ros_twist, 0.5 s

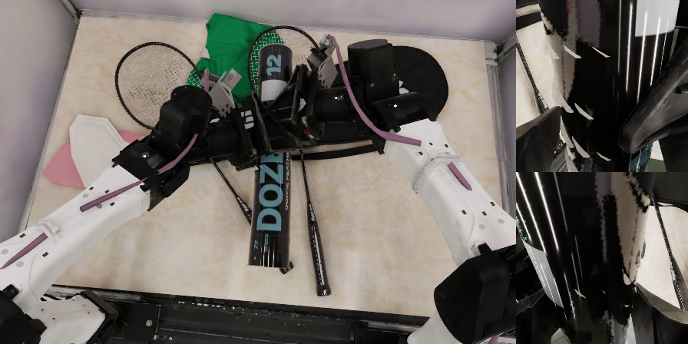R 385 8 216, 7 90 -42, -1 -42 -91, 63. L 346 -14 213, 41 -82 -41, 3 -44 90, 86. Camera 149 3 776, 25 3 -97, 10 -99 -1

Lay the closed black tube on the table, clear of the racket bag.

right_twist: {linear: {x: -0.004, y: -0.027, z: 0.007}, angular: {x: -0.02, y: 0.02, z: -0.01}}
right_gripper: {position: 0.022}
left_twist: {linear: {x: -0.059, y: 0.072, z: 0.007}, angular: {x: 0.22, y: 0.05, z: 0.18}}
left_gripper: {position: 0.087}
